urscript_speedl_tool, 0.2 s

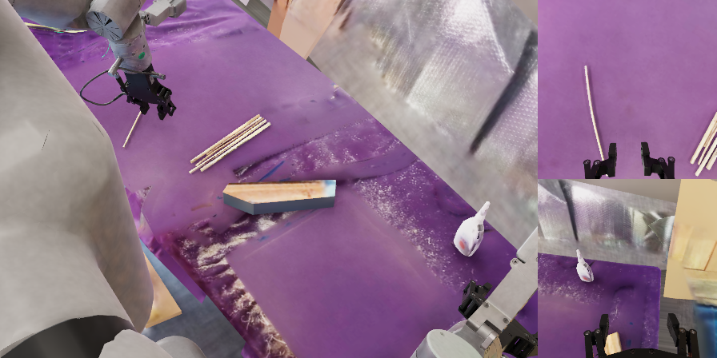R 288 729 361, 57 59 58, 70 2 -71, 70. L -211 885 846, 6 99 14, 92 -1 -39, 29. Camera 940, 0 79 61, 100 0 0

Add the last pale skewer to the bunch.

speedl(in_tool([0.000, 0.000, 0.000, 0.00, 0.00, 0.00]), a=5) # right
rq_move(0) # right
speedl(in_tool([-0.013, -0.071, -0.011, 0.05, 0.03, -0.19]), a=5) # left
rq_move(144) # left
